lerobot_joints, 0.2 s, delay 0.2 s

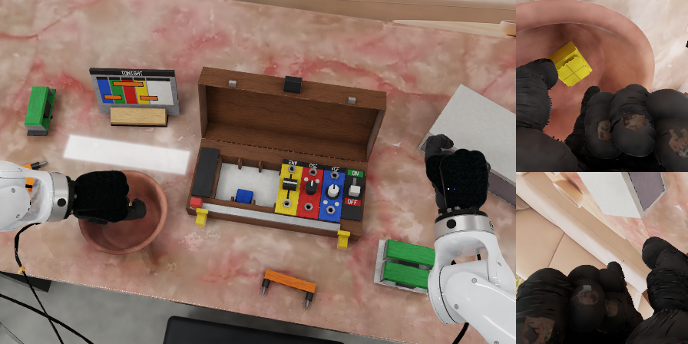R joints -70 -18 27 -116 -72 44 8, 467 -288 186, 54 3 -84, -84 -4 -55, 35, tips 8 -122 200, 5 -171 199, 8 -122 129, 21 -120 123, 31 -118 111. L joints 41 -15 4 -94 85 -16 27, 347 282 42, -3 1 -100, 55 -83 -3, 43, tips -15 115 191, -13 173 194, -1 122 126, 9 123 120, 18 125 101. Camera 85 -24 957, 38 6 -93, 15 -99 0
{"right_j1.pos": -69.9, "right_j2.pos": -18.5, "right_j3.pos": 27.4, "right_j4.pos": -115.8, "right_j5.pos": -71.6, "right_j6.pos": 43.9, "right_j7.pos": 7.6, "right_grip.pos": 37, "right_thumb_x.pos": 7.6, "right_thumb_y.pos": -121.6, "right_thumb_z.pos": 200.4, "right_index_x.pos": 5.4, "right_index_y.pos": -171.3, "right_index_z.pos": 199.3, "right_middle_x.pos": 8.2, "right_middle_y.pos": -121.7, "right_middle_z.pos": 129.4, "right_ring_x.pos": 21.3, "right_ring_y.pos": -120.3, "right_ring_z.pos": 123.2, "right_little_x.pos": 31.5, "right_little_y.pos": -117.7, "right_little_z.pos": 111.0, "left_j1.pos": 40.7, "left_j2.pos": -15.4, "left_j3.pos": 3.8, "left_j4.pos": -94.2, "left_j5.pos": 84.7, "left_j6.pos": -15.9, "left_j7.pos": 27.3, "left_grip.pos": 45, "left_thumb_x.pos": -14.7, "left_thumb_y.pos": 114.9, "left_thumb_z.pos": 191.3, "left_index_x.pos": -13.4, "left_index_y.pos": 173.1, "left_index_z.pos": 194.2, "left_middle_x.pos": -0.9, "left_middle_y.pos": 122.0, "left_middle_z.pos": 125.6, "left_ring_x.pos": 8.8, "left_ring_y.pos": 123.0, "left_ring_z.pos": 119.8, "left_little_x.pos": 17.8, "left_little_y.pos": 124.8, "left_little_z.pos": 100.5}

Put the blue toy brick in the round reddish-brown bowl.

{"right_j1.pos": -69.9, "right_j2.pos": -18.5, "right_j3.pos": 27.4, "right_j4.pos": -115.8, "right_j5.pos": -71.6, "right_j6.pos": 43.9, "right_j7.pos": 7.6, "right_grip.pos": 40, "right_thumb_x.pos": 8.0, "right_thumb_y.pos": -121.6, "right_thumb_z.pos": 200.4, "right_index_x.pos": 5.6, "right_index_y.pos": -170.8, "right_index_z.pos": 199.2, "right_middle_x.pos": 8.2, "right_middle_y.pos": -121.7, "right_middle_z.pos": 129.4, "right_ring_x.pos": 21.2, "right_ring_y.pos": -120.3, "right_ring_z.pos": 123.1, "right_little_x.pos": 31.5, "right_little_y.pos": -117.7, "right_little_z.pos": 111.0, "left_j1.pos": 36.9, "left_j2.pos": -9.5, "left_j3.pos": 1.4, "left_j4.pos": -102.1, "left_j5.pos": 82.3, "left_j6.pos": -21.2, "left_j7.pos": 24.4, "left_grip.pos": 48, "left_thumb_x.pos": -14.4, "left_thumb_y.pos": 115.2, "left_thumb_z.pos": 191.2, "left_index_x.pos": -13.2, "left_index_y.pos": 172.8, "left_index_z.pos": 194.1, "left_middle_x.pos": -0.9, "left_middle_y.pos": 122.0, "left_middle_z.pos": 125.6, "left_ring_x.pos": 8.8, "left_ring_y.pos": 123.0, "left_ring_z.pos": 119.8, "left_little_x.pos": 17.8, "left_little_y.pos": 124.9, "left_little_z.pos": 100.5}
